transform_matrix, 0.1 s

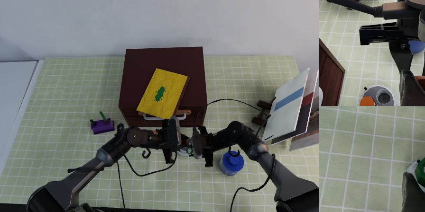R 249 -53 139, -4 59 -81, 99 14 6, 24. L 255 -23 221, 18 -76 -62, -98 -13 -13, 21. Camera 3 -11 945, 47 10 -88, 7 -99 -8
right matrix: -0.147 0.988 -0.038 0.249 0.794 0.141 0.591 -0.053 0.590 0.056 -0.806 0.139; gripper: 0.024
left matrix: -0.022 -0.983 0.182 0.255 -0.635 -0.127 -0.762 -0.023 0.772 -0.133 -0.622 0.221; gripper: 0.021

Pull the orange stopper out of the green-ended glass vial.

right matrix: -0.148 0.989 -0.020 0.254 0.806 0.133 0.576 -0.058 0.572 0.069 -0.817 0.132; gripper: 0.000
left matrix: -0.024 -0.981 0.193 0.255 -0.621 -0.136 -0.772 -0.017 0.783 -0.138 -0.606 0.234; gripper: 0.000
